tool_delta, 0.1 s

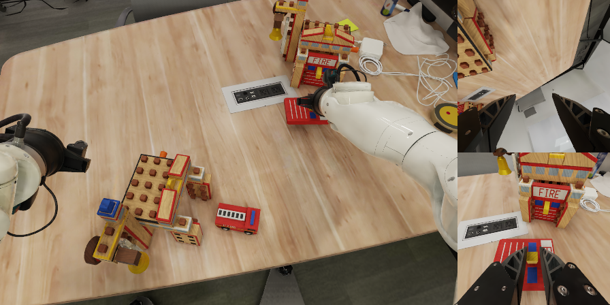R 256 649 566, -1 71 71, 100 0 1, 18. L -313 441 299, -18 64 74, -92 -38 11, 65. Camera 744, 0 86 51, 100 0 0

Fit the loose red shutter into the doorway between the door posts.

R503500499500500500482 L500500500500500500501
